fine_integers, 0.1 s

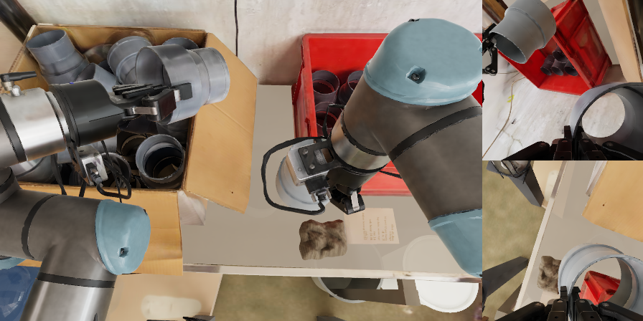R 333 -23 408, 0 0 -100, 95 31 0, 7. L 440 216 534, 57 -70 -42, 53 71 -46, 6. Camera 169 111 890, 40 3 -91, 3 -100 -2
33282,-2269,40836,-18463,-25406,-47,686,43991,21573,53358,3725,20916,-8877,592

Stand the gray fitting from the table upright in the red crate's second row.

39397,-10677,42468,-16545,-26688,-38,27,39263,11184,51918,8041,18034,-8733,27
